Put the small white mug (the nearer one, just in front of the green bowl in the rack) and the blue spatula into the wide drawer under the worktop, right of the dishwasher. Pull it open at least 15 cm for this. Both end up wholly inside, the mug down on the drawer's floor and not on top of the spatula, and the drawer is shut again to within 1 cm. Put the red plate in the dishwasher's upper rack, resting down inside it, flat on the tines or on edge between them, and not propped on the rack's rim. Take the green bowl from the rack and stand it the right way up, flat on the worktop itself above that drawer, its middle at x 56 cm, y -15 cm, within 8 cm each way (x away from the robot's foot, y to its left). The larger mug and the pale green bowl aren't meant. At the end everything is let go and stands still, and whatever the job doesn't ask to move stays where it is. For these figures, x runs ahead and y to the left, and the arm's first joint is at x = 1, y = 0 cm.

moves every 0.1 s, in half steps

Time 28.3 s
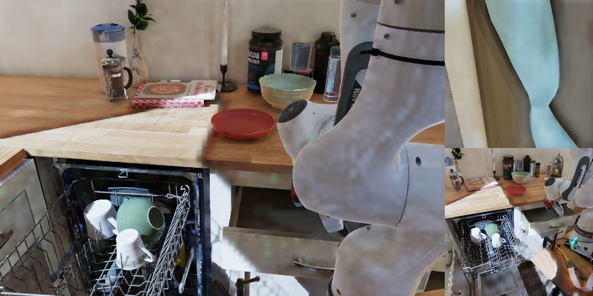C528 R574641421547588505514487598038e557485364

R473328469503488487500
R444352477499474498507
R413382483496464511507e545522284
R374426489490450521512e554522357
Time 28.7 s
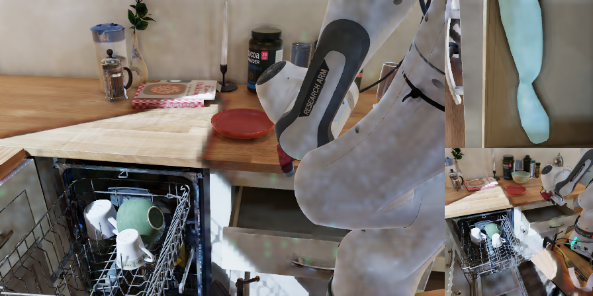C528 R565620422550586510497490599047e556483335

R357456495486442525509
R348476499482438527513
R342486505478436529509
R338488515477436529513
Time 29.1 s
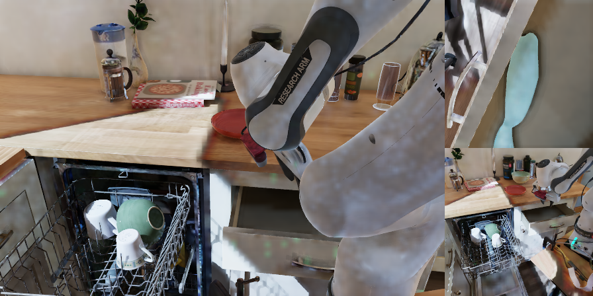C528 R542615424536592517462497593064e561484330

R336490521477436529509
R336498521476436528513
R336504521476438523509
R336512521477438520508
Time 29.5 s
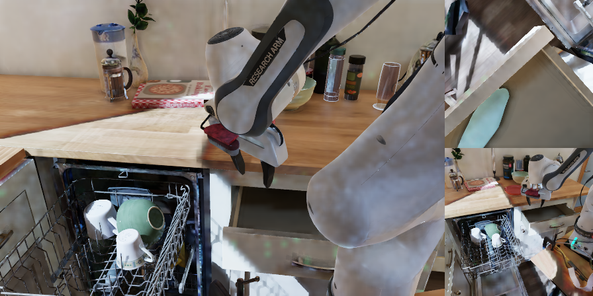C528 R517614427519597517431501572079e561483339

R336514521476440519505
R336520521478440515500
R339522522479440512500
R339526522482442509500
